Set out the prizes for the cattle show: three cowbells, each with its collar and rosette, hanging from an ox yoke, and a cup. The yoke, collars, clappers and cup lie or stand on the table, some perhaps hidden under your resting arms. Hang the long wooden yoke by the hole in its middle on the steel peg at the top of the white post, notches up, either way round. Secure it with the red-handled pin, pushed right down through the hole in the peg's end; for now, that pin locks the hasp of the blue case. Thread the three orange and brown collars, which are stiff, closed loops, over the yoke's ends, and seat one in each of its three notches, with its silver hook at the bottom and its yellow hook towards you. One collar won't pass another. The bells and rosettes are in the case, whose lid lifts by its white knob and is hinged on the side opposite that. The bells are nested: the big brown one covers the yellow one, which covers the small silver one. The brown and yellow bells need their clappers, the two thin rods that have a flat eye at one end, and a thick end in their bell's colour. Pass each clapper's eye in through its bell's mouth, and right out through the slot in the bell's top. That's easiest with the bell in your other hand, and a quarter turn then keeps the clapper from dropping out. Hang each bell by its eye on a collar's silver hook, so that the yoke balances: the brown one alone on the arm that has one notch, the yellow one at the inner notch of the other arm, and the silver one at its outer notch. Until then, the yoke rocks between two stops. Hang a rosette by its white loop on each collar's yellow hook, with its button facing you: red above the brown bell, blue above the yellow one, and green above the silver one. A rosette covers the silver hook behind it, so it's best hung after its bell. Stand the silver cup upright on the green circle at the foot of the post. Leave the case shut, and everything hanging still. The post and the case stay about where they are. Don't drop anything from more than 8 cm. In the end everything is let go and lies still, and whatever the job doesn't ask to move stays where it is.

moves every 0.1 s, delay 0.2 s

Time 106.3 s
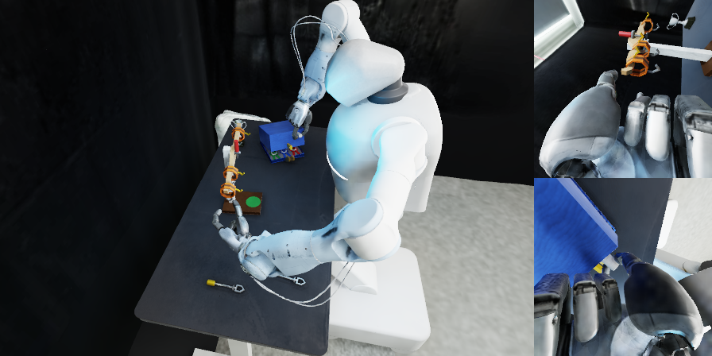C543 R541709557509599506592490539016e571583565 L471689421495478597431571512064e559640360

R497491506e497493487
R497491507501500501490
R497490508502500501490
R496490509
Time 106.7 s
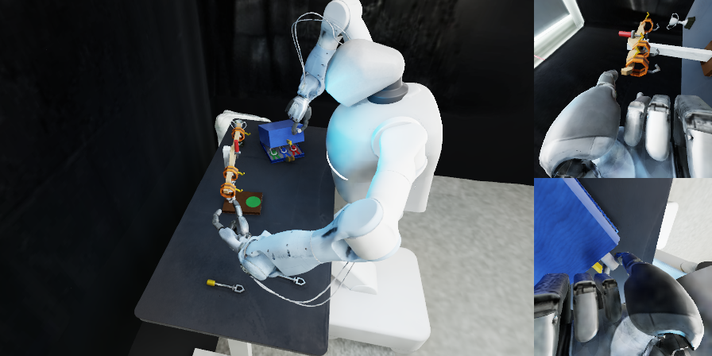C543 R540705560507600507591491539016e573580562 L471689421495478597431571512064e559640360

R496490509501499501490
R497492507e499496492
R497492508501499501490e497497491
R496492509501499502490
